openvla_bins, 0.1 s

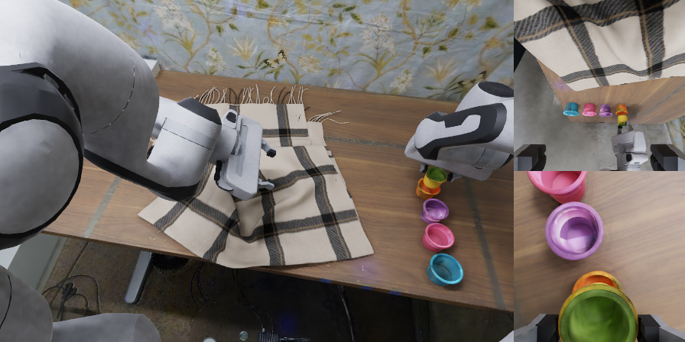R 488 5 889, 1 61 79, -90 -34 28, 55. L 30 -8 747, 85 37 38, 8 -79 60, 78. Camera 807, 0 -60 -80

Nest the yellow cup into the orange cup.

128 128 128 128 128 128 166 128 128 128 128 128 128 254
